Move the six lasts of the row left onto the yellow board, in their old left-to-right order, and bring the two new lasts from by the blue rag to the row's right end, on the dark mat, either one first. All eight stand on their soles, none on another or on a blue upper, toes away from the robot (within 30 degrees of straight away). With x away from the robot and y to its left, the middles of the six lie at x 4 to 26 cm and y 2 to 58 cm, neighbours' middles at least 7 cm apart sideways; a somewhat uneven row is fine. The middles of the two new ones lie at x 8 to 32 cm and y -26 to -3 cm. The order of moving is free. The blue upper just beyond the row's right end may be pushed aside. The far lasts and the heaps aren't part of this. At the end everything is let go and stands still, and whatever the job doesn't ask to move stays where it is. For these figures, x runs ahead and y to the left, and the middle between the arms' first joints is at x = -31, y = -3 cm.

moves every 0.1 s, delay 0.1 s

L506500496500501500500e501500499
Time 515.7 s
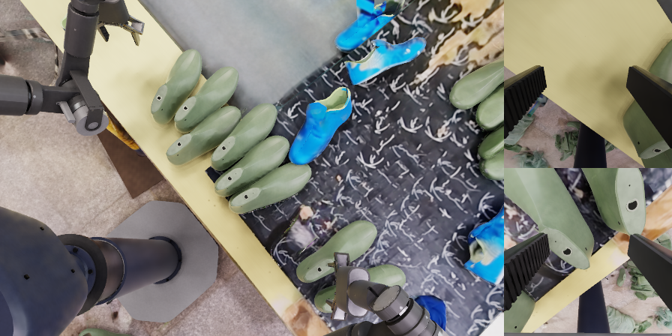C578 R544737233494600499491498400074e521713190 L407740391494600497599506489075e390715345

R501499502 L519499487498504499500e503499497
R501499502 L535498474497509498500e506497494
R501500502 L545497460495513497500e509497491
L547497449494515498500e510496490
L542497444494515500500e510496489
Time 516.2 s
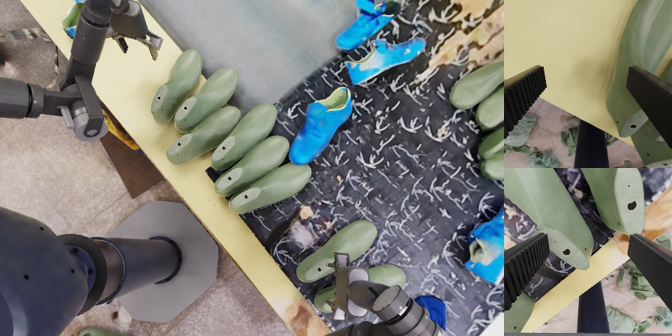C578 R544737233494600499491498400074e521713190 L423740378497600492597501474075e392714342

L533497446495514501500e510496489
L523497455496511501500e508496491
L513498472497507501500e505497495
L505499490e502498499
hold
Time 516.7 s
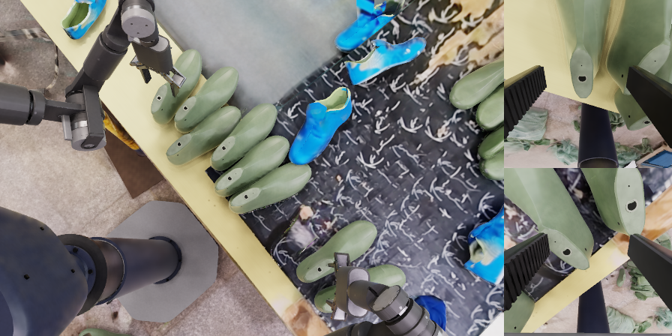C578 R544737233494600499491498400074e521713190 L436739356493599484590499456075e396713338

L499499501
L499499502
L500499502
hold
L499513502500499500500e494508499
L496540504500497500500e480522497
L493547503e476526496
L492527501e486515498
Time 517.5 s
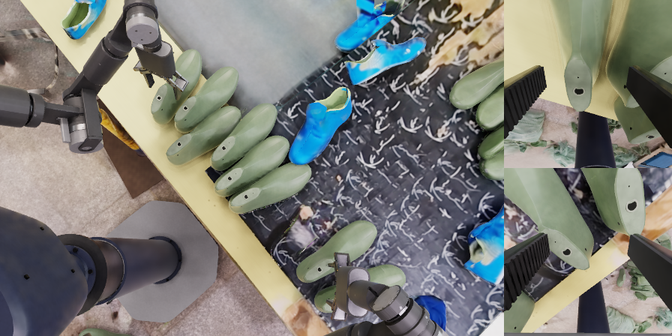C578 R544737233494600499491498400074e521713190 L436749356494598484591499458075e392717337

L496508500
hold
hold
hold
L500500500500500500460
L500500500500500500460
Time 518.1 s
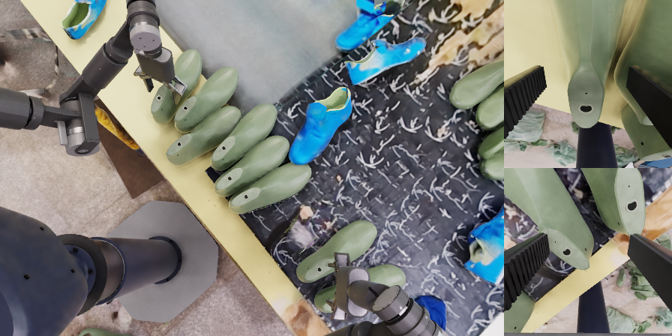C578 R544737233494600499491498400074e521713190 L434753356493598483591500458071e389721336

L500500500500500500460
L500500500500500500460
L500500500500500500460
L500500500500500500460
L500500500500500500460
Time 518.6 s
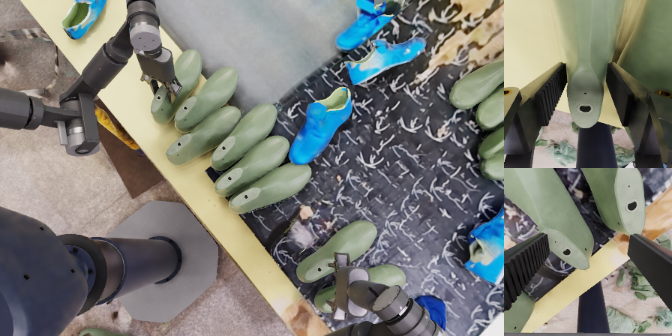C578 R544737233494600499491498400074e521713190 L434753356493598483591499458040e389720337

L500494500
L500488500
L501485500
L501484501e500493517
L502484500e498493520
L499485504
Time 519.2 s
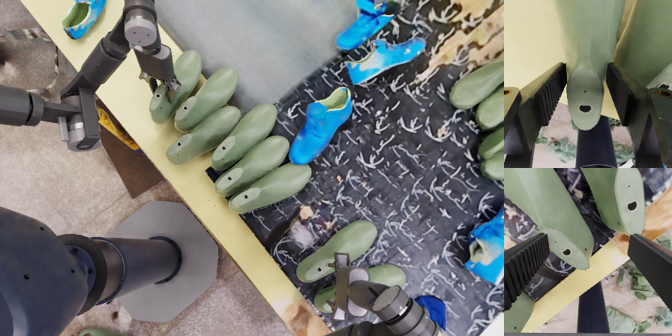C578 R544737233494600499491498400074e521713190 L435748355493598483591499458040e390718339

L500490503
L501496501
Le497499507
Le497499507
hold
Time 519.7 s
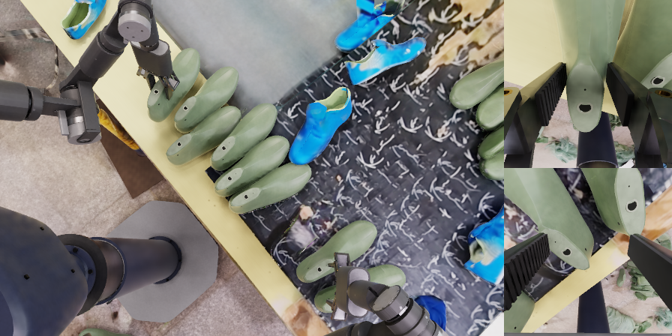C578 R544737233494600499491498400074e521713190 L434744356492598483591500458040e390716343

hold
hold
hold
hold
hold
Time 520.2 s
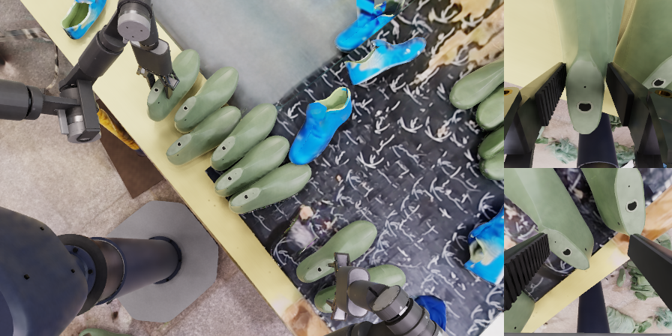C578 R544737233494600499491498400074e521713190 L434744356492598483591500458040e390716344

hold
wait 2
L500500501e500500500
L497501506500501500490e498501502
L493502513500502499490e496502504
L489503520501503498490e493504506
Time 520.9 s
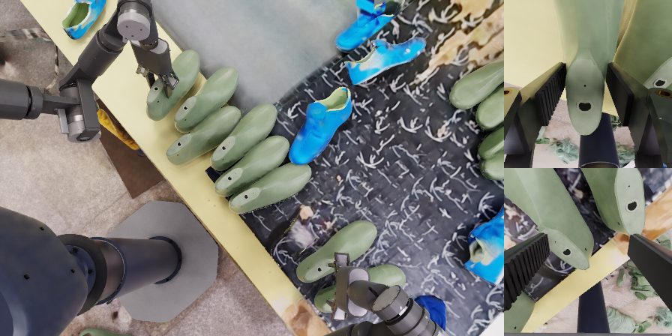C578 R544737233494600499491498400074e521713190 L434744358493598484590500457040e389717344

L485504525501505497490e490505507
L481504529501506497490e488505509
L477504533501505497490e487505510
L474504536501506497490e486505511
L470505538502506497490e484506511
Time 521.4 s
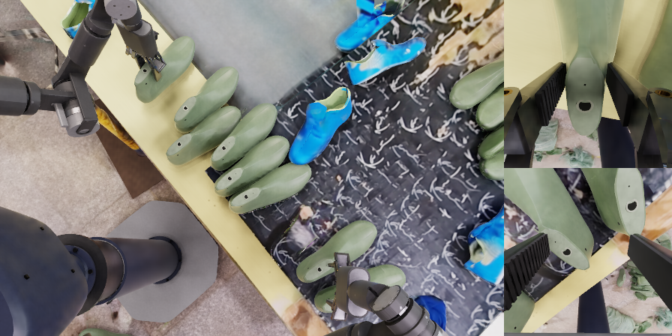C578 R544737233494600499491498400074e521713190 L425746372496599486584495447040e384719348

L466504539503506497490e483506511
L463503538503507498490e482506511
L461503536503507498490e482505512
L460502535503506499490e482505511
L459501532504505499490e483504510
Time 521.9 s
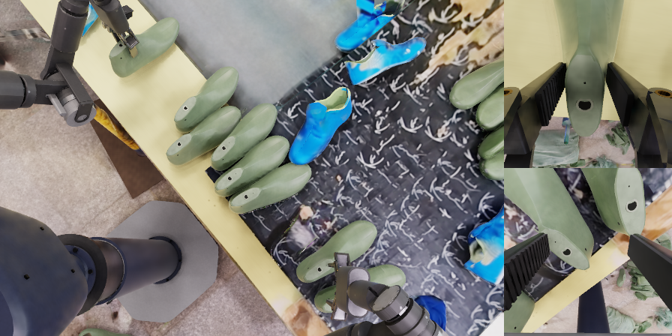C578 R544737233494600499491498400074e521713190 L406748391499600491575494434040e376721354

L460500529504506499490e484504509
L461500525503506500490e485503508
L464499521503504500490e486502508
L469499517503503500490e488502506
L475499514502503501490e491501505
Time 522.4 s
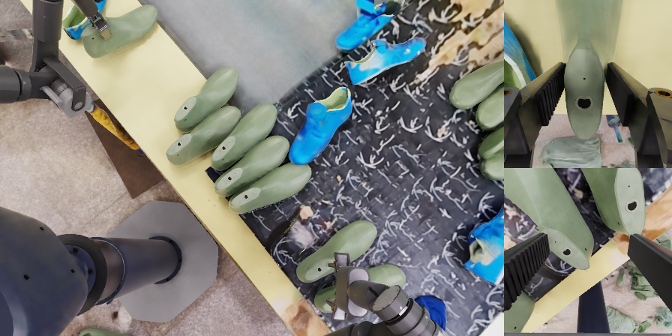C578 R544737233494600499491498400074e521713190 L387747404500600497567498426040e368723358

L481499510501502501490e493501504
L488499506e495501502
L495500502e498501500
hold
hold
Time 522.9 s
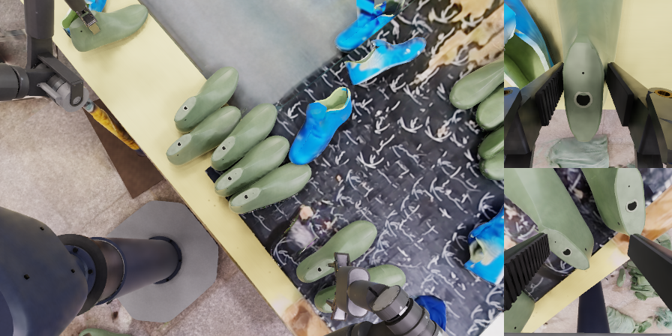C578 R544737233494600499491498400074e521713190 L381747407499600499565499424040e365724359

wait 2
L500507500e497504496
L500519500e493510490
L499521499e492511489
L499512498e495507493
L499504499
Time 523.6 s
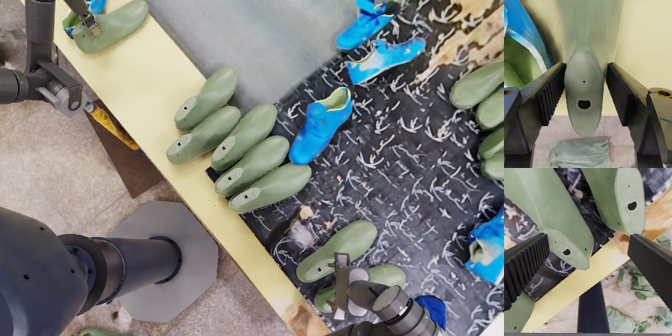C578 R544737233494600499491498400074e521713190 L380752408499600499565500424040e363726357

hold
hold
hold
L501499500501501500523
L500499500501501500523
L500494500500500500522
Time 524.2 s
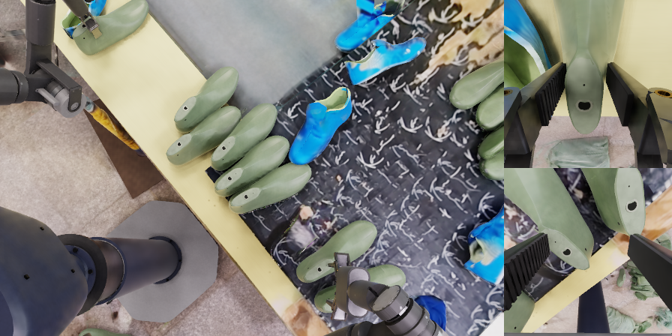C578 R544737233494600499491498400074e521713190 L380753408499600499565500424047e363726357

L500488500500500500508e513492502
L501485501e516490502
L503484499
L501484500
L500485501
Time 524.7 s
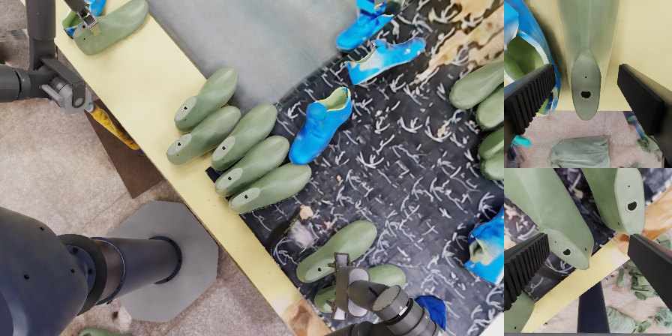C578 R544737233494600499491498400074e521713190 L380747408499600500565500424061e368723358

L501485501e513489503
L501488501e515491500
L503494499
hold
hold
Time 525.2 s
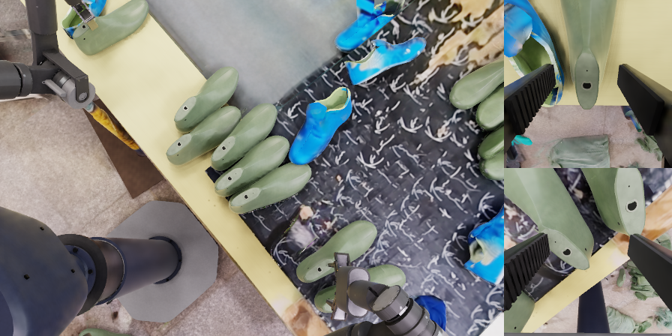C578 R544737233494600499491498400074e521713190 L381742408499600500565501424061e372720360

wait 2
L502500500e501500500
L510500498e503499499
L521500496499500499500e506497498
L532500493e510496497
L541499489498500499500e513494496
L548499484497500499500e515493495
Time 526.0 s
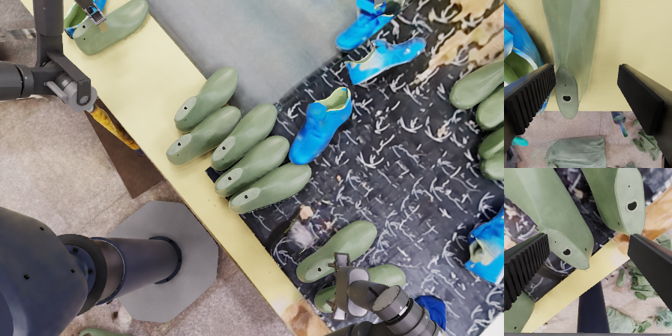C578 R544737233494600499491498400074e521713190 L390742406500600498566499425061e375718358

L553499480e517492494
L556498474497500500500e518491493
L558498467496500501500e520490492
L557497463497500501500e520489491
L555497458497500502500e520489490
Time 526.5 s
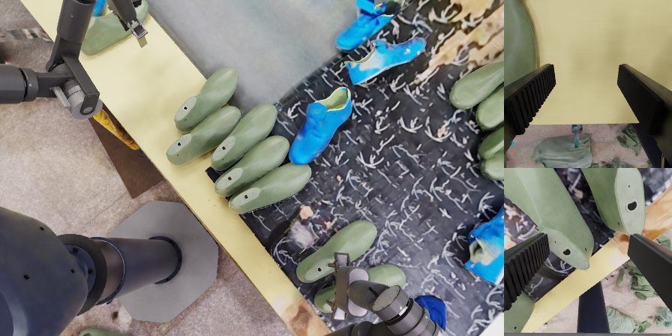C578 R544737233494600499491498400074e521713190 L418741393501600493568494427061e384714355

L551497454497499503500e520488490
L547496452498498503500e520488489
L541496451498498504500e519488489
L535497452498498504500e518488489
L528497455499498504500e516488489
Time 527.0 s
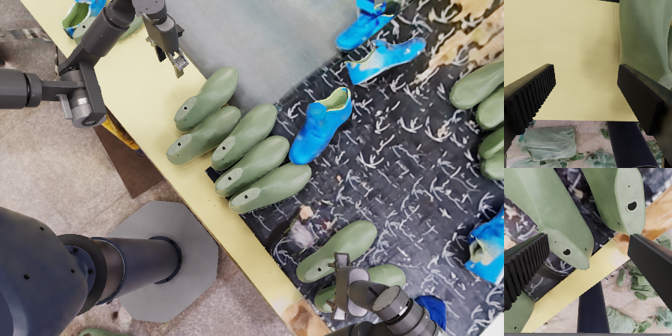C578 R544737233494600499491498400074e521713190 L443740369495599488572495431061e394708350

L523497458500498504500e514489490
L518498464500498504500e512490492
L513498471500498504500e510491493
L508499479500498503500e508494495
L505499488e504497497
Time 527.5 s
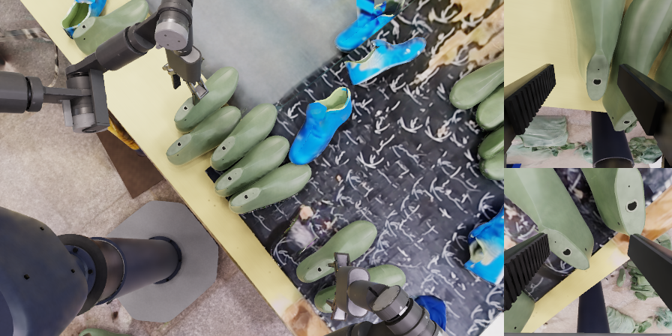C578 R544737233494600499491498400074e521713190 L452739352489598486576499435061e400704346

L502499496e502499498
hold
hold
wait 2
L501515500e496507499
L501542500e487520499
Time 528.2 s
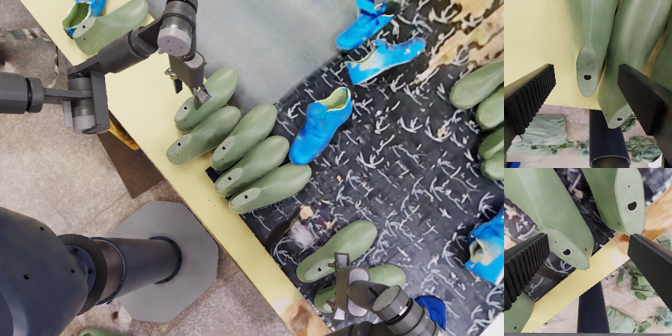C578 R544737233494600499491498400074e521713190 L454740349489598486576500435061e401703345

L499548499500501501500e484522499
L496528499e491513499
L497508499
hold
hold
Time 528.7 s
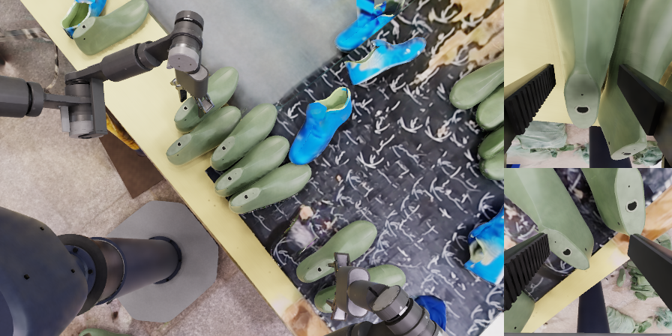C578 R544737233494600499491498400074e521713190 L454753348488598486576500435061e397709344

hold
L500500500500500500460
L500500500500500500460
L500500500500500500460
L500500500500500500461
L500500500500500500461
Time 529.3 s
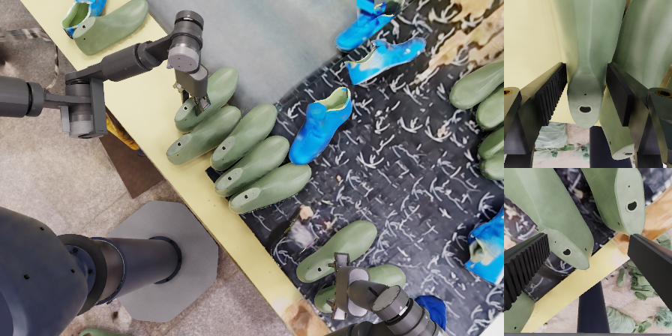C578 R544737233494600499491498400074e521713190 L454753348488598486576501435040e397709345

L500500500500500500461
L500494500
L500488500
L501485500e500490515
L501491500e498493515
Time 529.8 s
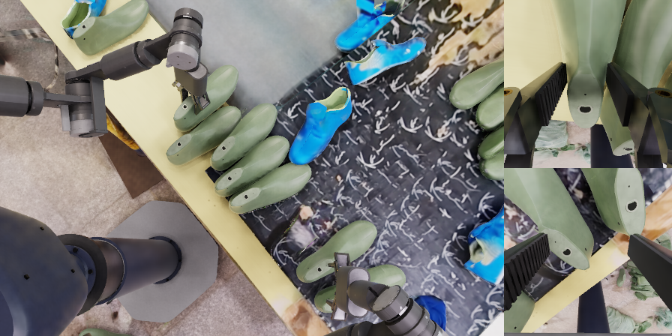C578 R544737233494600499491498400074e521713190 L454750348487598486576501435040e397708345

L500496504
L500499502
hold
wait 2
L489501511499501500490e492505507
L459503538497503500490e472515524
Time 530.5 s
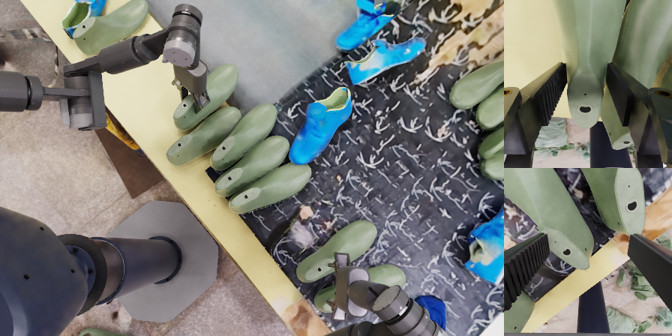C578 R544737233494600499491498400074e521713190 L454749349488598486575500434040e394707350

L422503569497504500490e447524542
L393499589499504500490e427525552
L382492587502505500490e419519551
L392487571504505500490e426510542
L426488544504504500490e449504526
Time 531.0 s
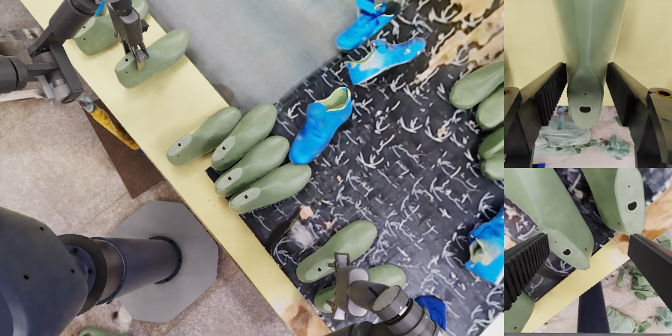C578 R544737233494600499491498400074e521713190 L409746383486598485567498426040e369716368

L468494519e477501511
L494499504
hold
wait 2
L500509500e495504498
L500526500e486511495
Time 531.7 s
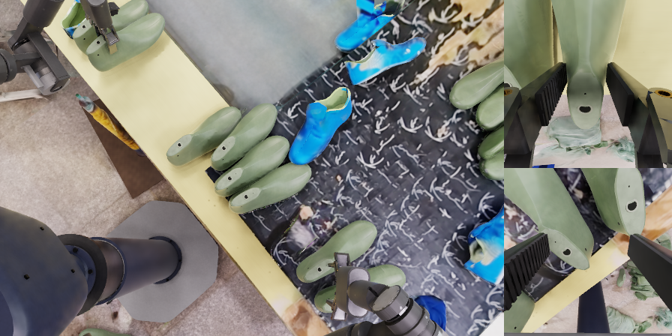C578 R544737233494600499491498400074e521713190 L396745391486598488565500424040e357717374

L498530499e484513494
L496517498e490508496
L497504499
hold
hold
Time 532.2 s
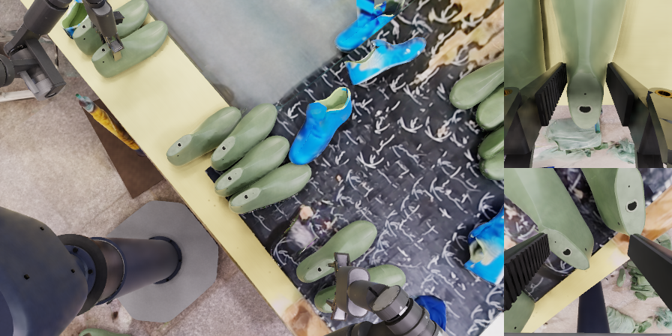C578 R544737233494600499491498400074e521713190 L395753390486598487565499424041e353720372

hold
L500500500500500500523
L500499500500500500523
L500494500500500500522
L500488500500500500508
L501485500
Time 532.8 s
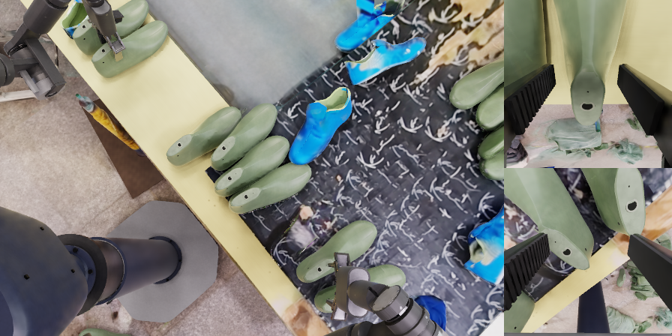C578 R544737233494600499491498400074e521713190 L395751390486598488565500424061e353720372

L501485500
L501485500
L501485501e502490509
L502485501e501489510
L500489502
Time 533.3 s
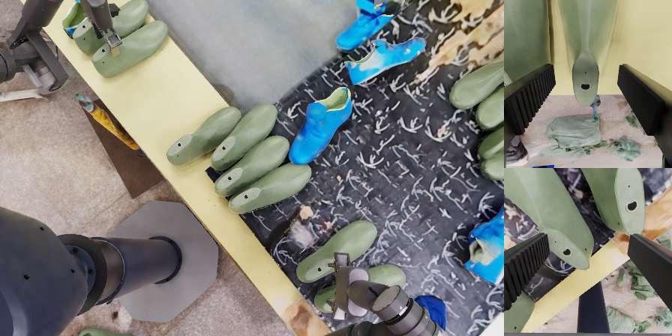C578 R544737233494600499491498400074e521713190 L396744390487598487565499424062e356716375

L500495501
hold
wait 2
L511502492e507500497
L538506471497501500500e527499488
L569508441494503501500e550495476
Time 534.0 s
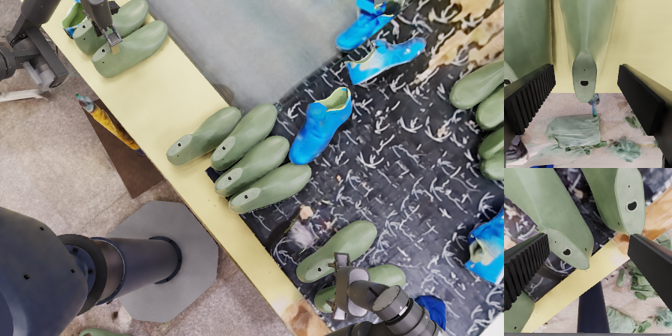C578 R544737233494600499491498400074e521713190 L399742388486598488565500424062e360714374

L589505414493504502500e568489465
L595498395495505503500e576481455
L587490387498505504500e575473449
L570484392501505503500e566470449
L549484411503504501500e549472455
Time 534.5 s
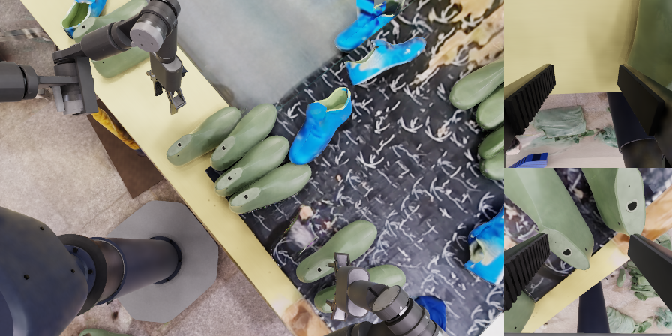C578 R544737233494600499491498400074e521713190 L441743342480596481563498422062e391707357

L528488444502503500500e529481470
L510494477e512491487
L502498495
hold
hold
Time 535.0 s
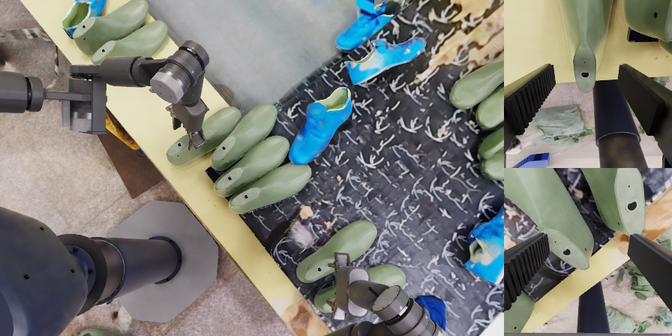C578 R544737233494600499491498400074e521713190 L452739322480597484560499420062e403701346

hold
L500515500e495507500
L499544501500498501500e485521502
L495551501e482525502
L494529501e489515501
L497508500
hold
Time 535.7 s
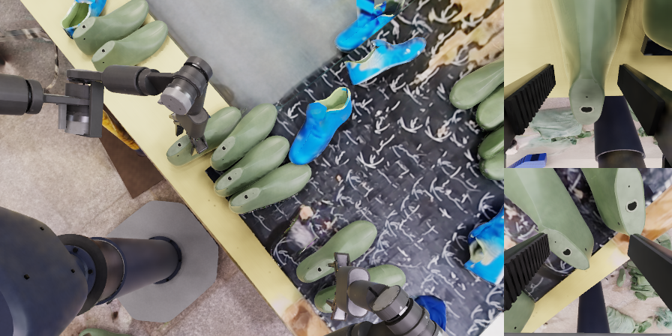C578 R544737233494600499491498400074e521713190 L451753322479596483562500422062e398707346

hold
hold
L500500500500500499460
L500500500500500500460
L500500500500500500460
L500500500500500500461
